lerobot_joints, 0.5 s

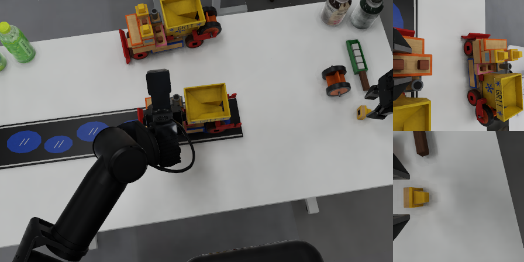R joints -77 -56 116 -60 150 -4 -52, 469 -472 64, 3 17 -98, -98 21 1, 46. L joints -29 22 -40 -99 82 47 68, 519 69 151, 65 -2 -76, -3 -100 0, 31. Camera 140 51 1113, 30 -5 -95, -16 -99 0
{"right_j1.pos": -77.1, "right_j2.pos": -55.6, "right_j3.pos": 115.7, "right_j4.pos": -59.6, "right_j5.pos": 150.0, "right_j6.pos": -4.0, "right_j7.pos": -51.8, "right_grip.pos": 43, "left_j1.pos": -28.7, "left_j2.pos": 21.9, "left_j3.pos": -40.1, "left_j4.pos": -99.3, "left_j5.pos": 82.1, "left_j6.pos": 47.1, "left_j7.pos": 68.4, "left_grip.pos": 29}

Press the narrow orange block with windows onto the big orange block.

{"right_j1.pos": -75.9, "right_j2.pos": -55.1, "right_j3.pos": 115.9, "right_j4.pos": -56.0, "right_j5.pos": 151.0, "right_j6.pos": 0.7, "right_j7.pos": -52.2, "right_grip.pos": 42, "left_j1.pos": -29.4, "left_j2.pos": 22.6, "left_j3.pos": -41.4, "left_j4.pos": -99.3, "left_j5.pos": 83.1, "left_j6.pos": 46.0, "left_j7.pos": 68.6, "left_grip.pos": 0}
